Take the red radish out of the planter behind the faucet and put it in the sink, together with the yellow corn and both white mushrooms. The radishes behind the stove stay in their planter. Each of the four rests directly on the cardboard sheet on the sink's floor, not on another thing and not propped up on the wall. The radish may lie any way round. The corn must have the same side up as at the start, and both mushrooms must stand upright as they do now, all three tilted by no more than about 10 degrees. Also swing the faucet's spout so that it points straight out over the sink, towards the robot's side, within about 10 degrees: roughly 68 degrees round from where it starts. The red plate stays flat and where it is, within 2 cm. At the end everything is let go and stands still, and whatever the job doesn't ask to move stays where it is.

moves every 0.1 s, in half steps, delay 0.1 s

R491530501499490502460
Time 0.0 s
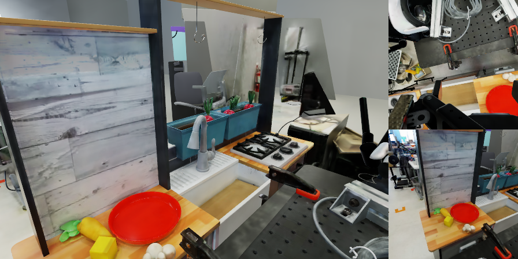C519 R518473333533594492418524448087e585389262

R485558501498482506460
R483562500498480506460
R484578498496476505469
R479584499495472507478
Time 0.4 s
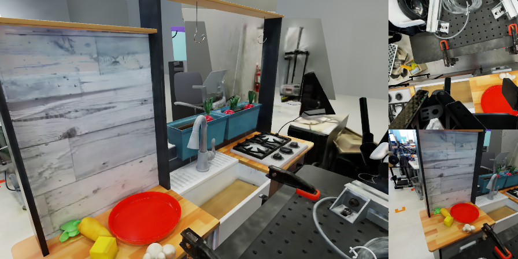C519 R515479334531595494421522443062e584389263

R477592500497468508487
R484574498498474506500
R485574499498474506500
R483578500498472506500
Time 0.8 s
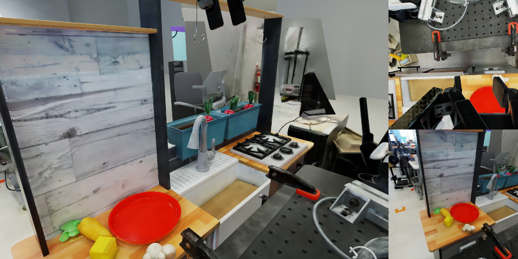C519 R512491333529596495428518433044e582389265

R480588503499468508500
R487572502498474506500
R486574503498474506500
R483578505500472506500
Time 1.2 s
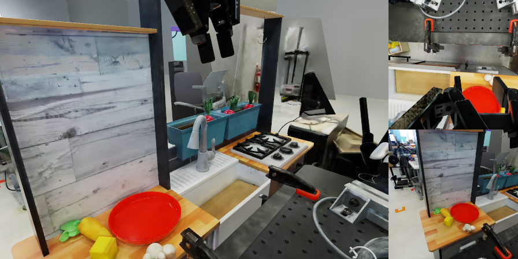C519 R509503333525597497436515425044e579389269

R479588505500468506500
R486572503501474504500
R485574501499472504500
R482578504498470506500
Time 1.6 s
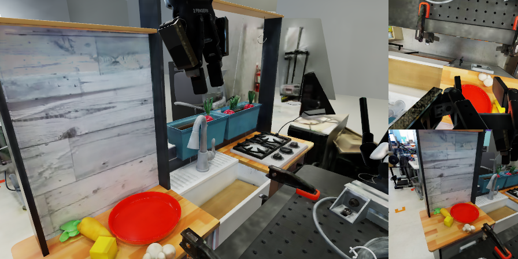C519 R505515334522598499446512417044e574389273

R479588505497466508500
R486572503498474506500
R484576503498474506500
R482578504498472506500
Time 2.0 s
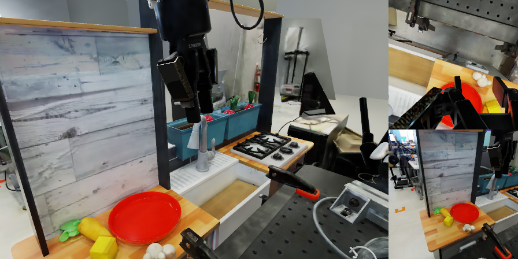C519 R503525334519598500456509411044e569390278

R479588505499468508500
R484572503499474504500
R484576503499472504500
R482580504498470506500
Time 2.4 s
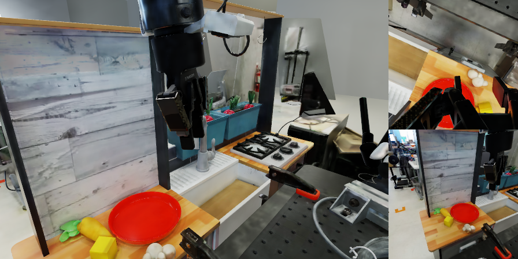C519 R500537334515599501467506406044e563393285

R476588506499468508500
R483572505498474506500
R483578507498474506500
R480580510498472506500
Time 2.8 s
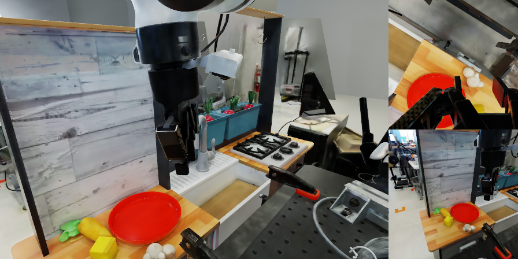C519 R496549333511599502481504402044e555398292

R474588514497468508500
R478572513498474506500
R477578515498474506500
R475582516498472506500
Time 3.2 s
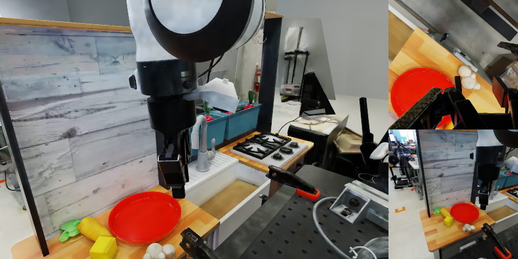C519 R494560333508600501493502400044e549403299

R472590518499470508500
R477576517498474506500
R477574515498476506500
R477564515499478504500
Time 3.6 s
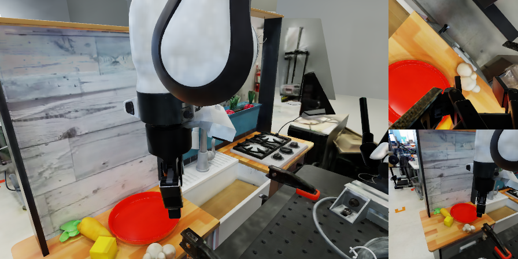C519 R491570333505600501504500400044e543409305

R479558516501480504500
R482550515501482504500
R486544514501484504500
R486536514501486503500
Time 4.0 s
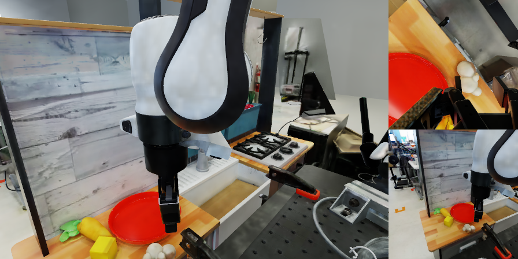C519 R489578333502600500512499401044e539416310

R489530513501488503500
R491524514501490503500
R491520512501490503500
R493520512501490503500
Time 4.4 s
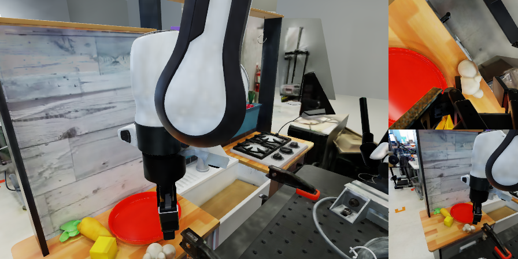C519 R487582334501600499517499401044e537419312

R495518513501492503500
R496516511502492501500
R498512512502494501500
R498508512502494501500
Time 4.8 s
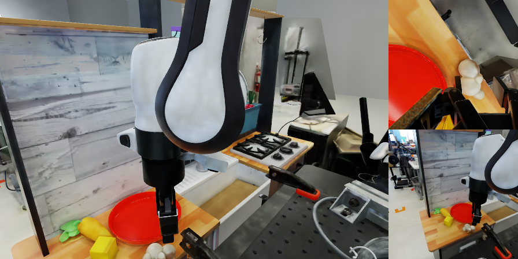C519 R487584334501600499519499402044e536421313

R498506512502494501500
R498504512
R498504510
R499504508
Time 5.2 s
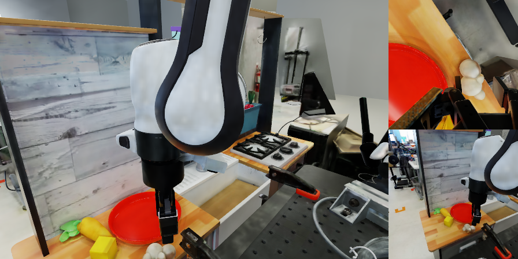C519 R486585334501600499520499402044e536422313

R500502506
hold
hold
hold
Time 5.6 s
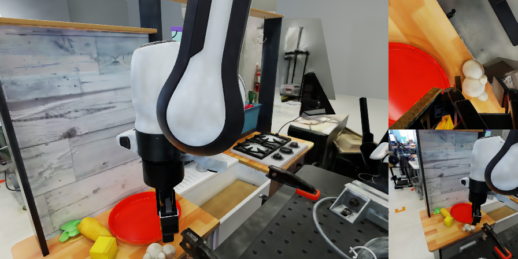C519 R486585335501600500522500402044e535422314

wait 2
R501524498500496500500
R501542496500494500500
R501548496500494500500
R499554497
R496550499
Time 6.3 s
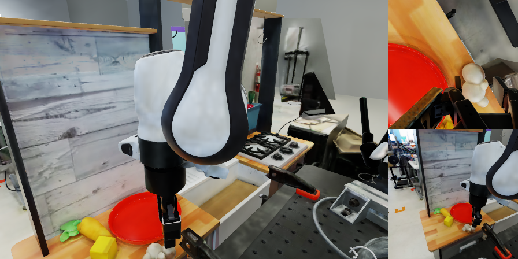C519 R487590335500600499524499403044e533426315

R494542500
R494534500
R494528500
R496524501
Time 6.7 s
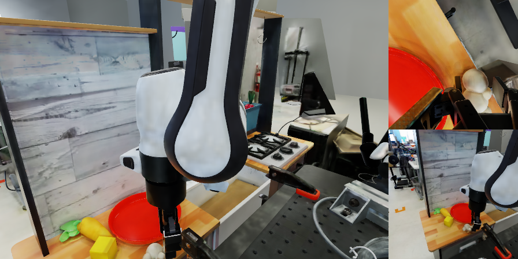C519 R487595335500600499525499403044e531430316

R496520501
R497518501
R497518501
R498514499
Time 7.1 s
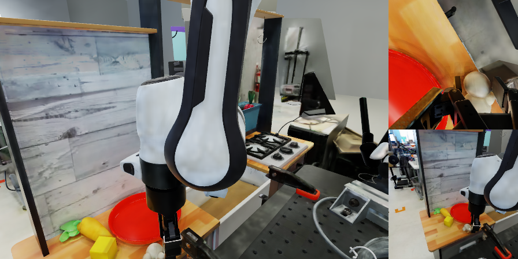C519 R487598335500600499525499403044e529433317

R496512499
R496508499
R496506499
R496504499
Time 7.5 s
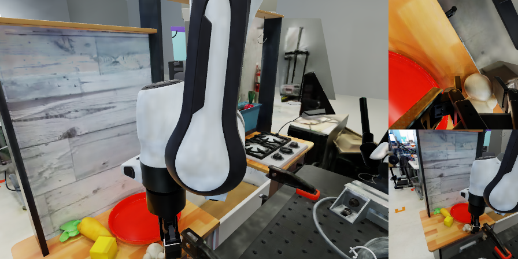C519 R487600335500600499525499403044e529434317

hold
hold
hold
hold
hold
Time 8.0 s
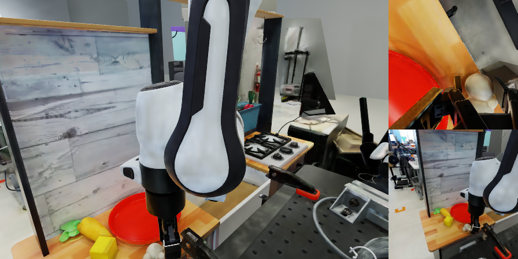C519 R487600335500600500526500403044e528435317

hold
hold
hold
hold
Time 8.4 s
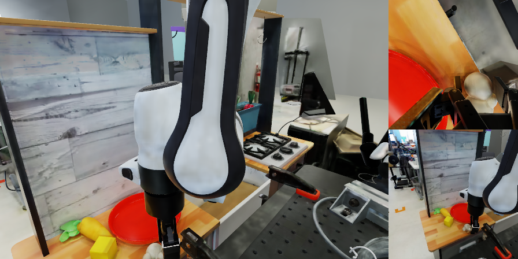C519 R486600335501600500525500403044e528435316

hold
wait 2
R500500500500500500460
R500500500500500500460
R500500500500500500460
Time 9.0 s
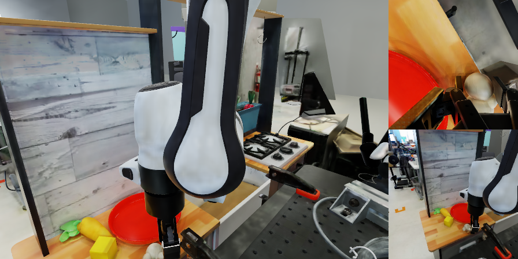C519 R487600335501600500525500403037e528435316

R500500500500500500468
R500500500500500500477
R500500500500500500483
R500500500500500500483
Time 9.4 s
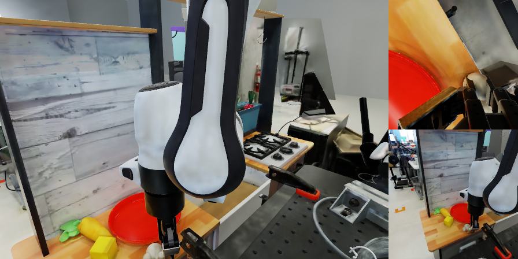C519 R487600335501600500525500403017e528434316

R500500500500500500483
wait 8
R500480500
R500460500
R503436503500504500490
R509414505500508500490
R532414524498516499490
R555424541497522497490
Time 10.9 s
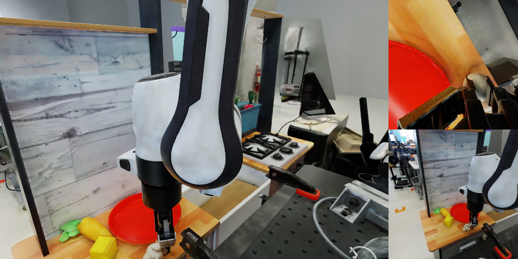C519 R484595337498600501523502403017e530432316

R571436555496528494490
R578456562496530494490
R575470563494528494490
R569480561493526495490
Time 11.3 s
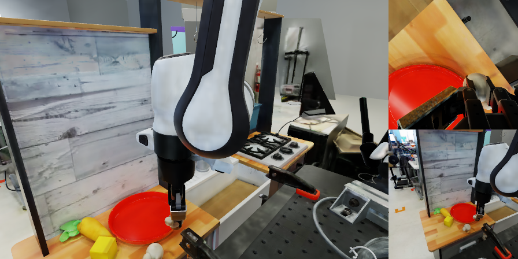C519 R492589348498600503510503401017e537426319

R555484543493520495490
R549486547495518496490
R549488554495520496490
R552490563495522496490
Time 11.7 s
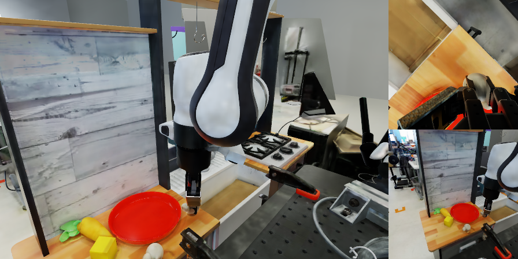C519 R500588357498600502498502400017e543426324

R544490554495516496490
R545494557493516495490
R545498559492518497490
R548502566492520497490
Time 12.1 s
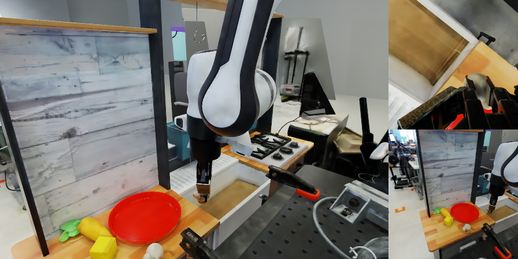C519 R507588367499600503487503401017e548426327

R539504552492516497490
R540506555492516497490
R541508557492518499490
R545508565492520499490
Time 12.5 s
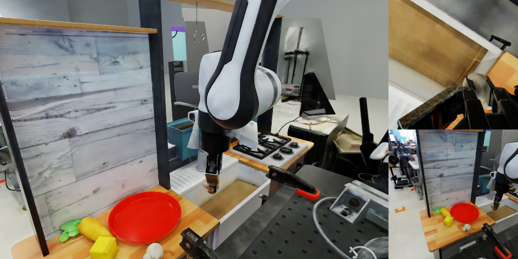C519 R515588379500600503476503403017e553428331

R536506553494516500490
R533524550494520500490
R531544545492524499490
R532560548492530499490
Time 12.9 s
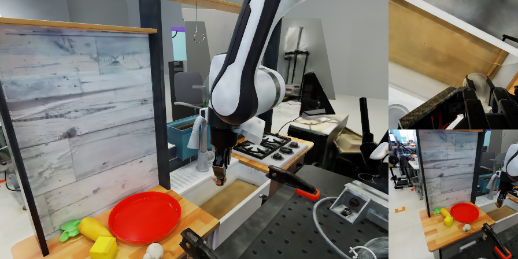C519 R520589387500600503467503406017e557431334

R523552536492524499490
R515568523492522499490
R505580508494520500490
R501594503494522500490
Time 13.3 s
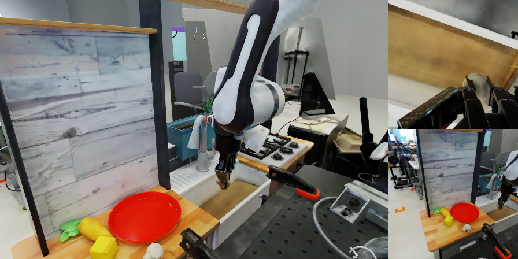C519 R524599393500600502455502411017e557440339

R497580501496518501490
R496580505498512499490
R494572506498506499490
R494566506
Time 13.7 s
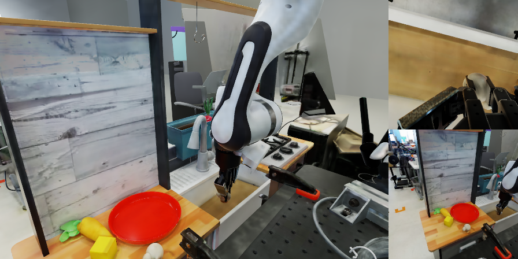C519 R525610392501600500450500413017e556449342

R494558506
R494540506
R496534505
R496528505
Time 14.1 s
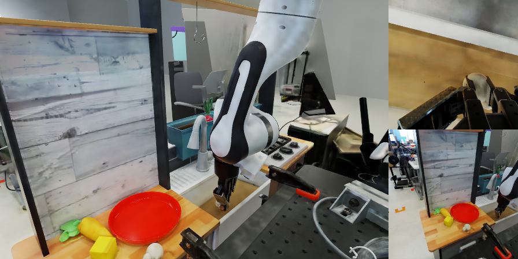C519 R525617392501600500450500413017e555455343

R497526503
R497524503
R497524501
R497524501
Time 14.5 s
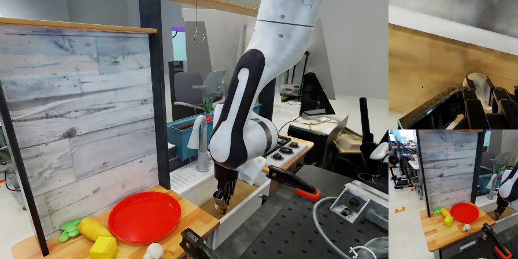C519 R524620393501600500450500413017e555458344

R497520501
R497518501
R497512501
R497510501
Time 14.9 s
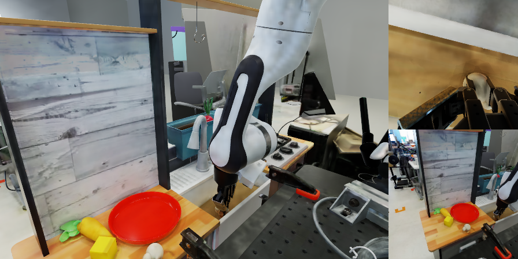C519 R524623393501600500450500413017e554461344

R498506499
R498504499
hold
hold
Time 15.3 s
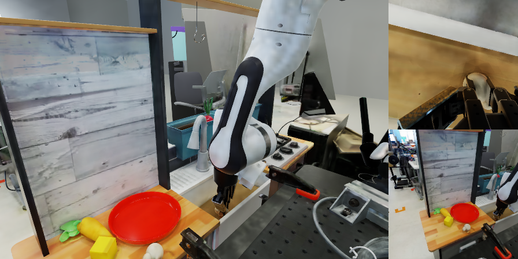C519 R524623393501600500450500414017e554462344

hold
hold
hold
hold
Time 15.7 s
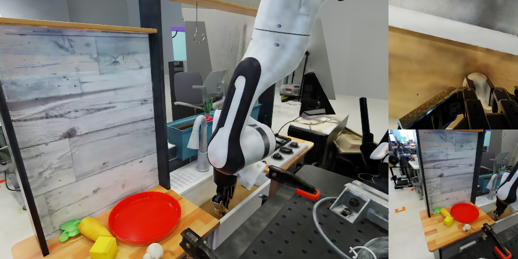C519 R524623393501600500448500414017e554462344

hold
hold
hold
hold
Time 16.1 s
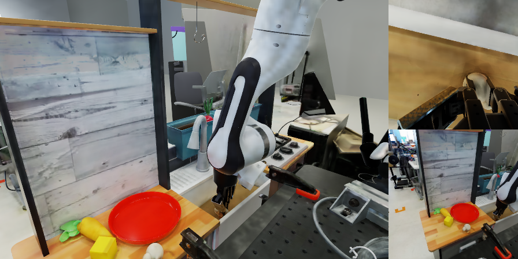C519 R524624393501600500449500414017e554462344

hold
R500500500500500500526
R500500500500500500526
R500500500500502500526
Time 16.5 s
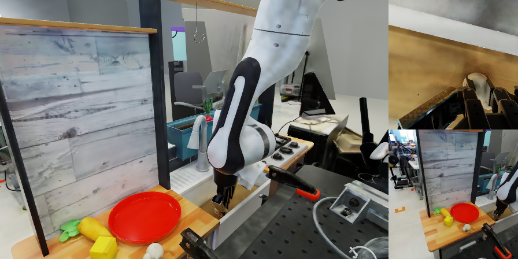C519 R524624393501600500449500414021e554462344

R500500500500502500518
R500500500500500500509
hold
hold
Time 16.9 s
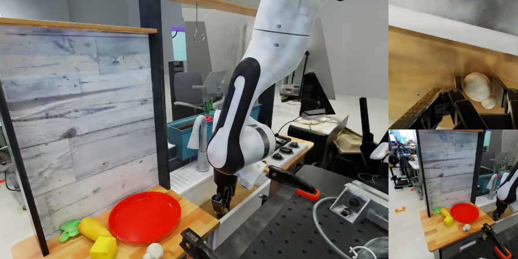C519 R524624393501600500449500414043e554462344

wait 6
R501468498
R501434498
R507390488
R516354472
R499336444497488501500
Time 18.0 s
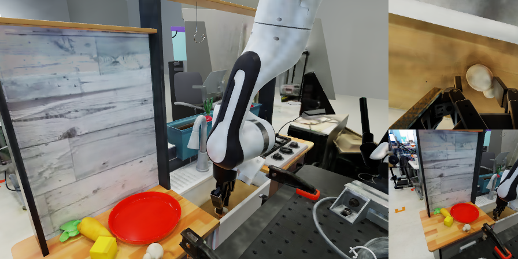C519 R523618395500600501449501414043e554457343

R500370441496488501500
R481374423495478502500
R460390409495466502500
R438392395497456503500
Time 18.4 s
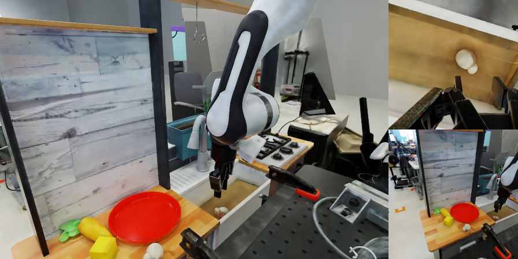C519 R520601391498600502455501411043e555442339

R435408392497456503500
R442424394497460501500
R451438400497462501500
R473454427500472500500
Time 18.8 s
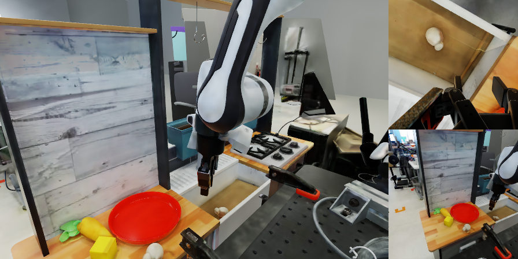C519 R506591377495600500476499403043e553432334

R477464428500474500500
R474470425501474503500
R463472414501470503500
R472474430501476503500
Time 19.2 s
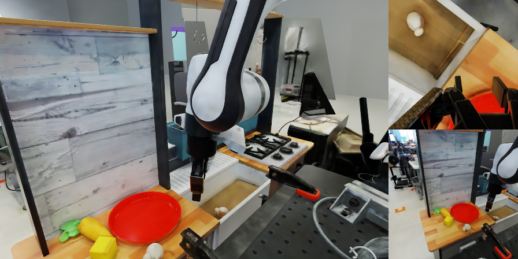C519 R502589369494600499486498401043e551429331

R469474427501476503500
R467474426503474503500
R462474416503470503500
R474474431503476503500
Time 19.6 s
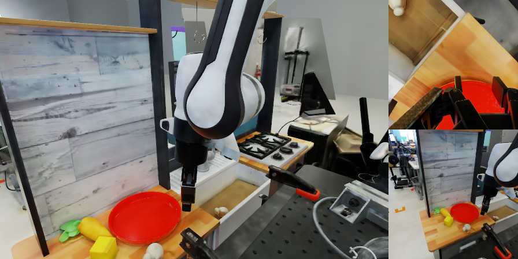C519 R495588359492600498498498400043e548428328

R471474428501476503500
R469474427501474503500
R466474424503472503500
R474476435503476503500
